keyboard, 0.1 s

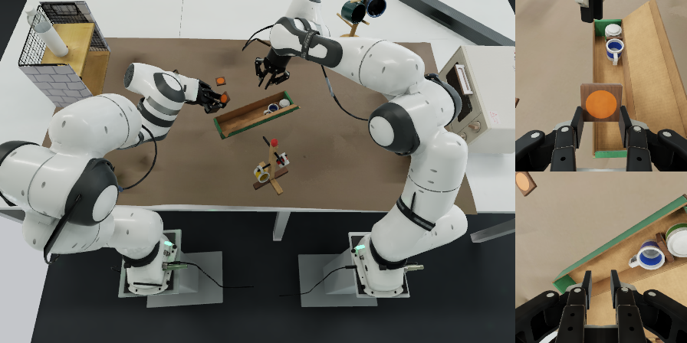R 23 937 765, -38 91 -16, 91 34 -25, 23. L -132 925 682, 63 72 28, 40 0 -92, 39. Camera 1079, 0 92 40, 100 0 0

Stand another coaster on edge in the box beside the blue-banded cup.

R> r2 w2 q2 j2 L> d13 f3 w3 x39
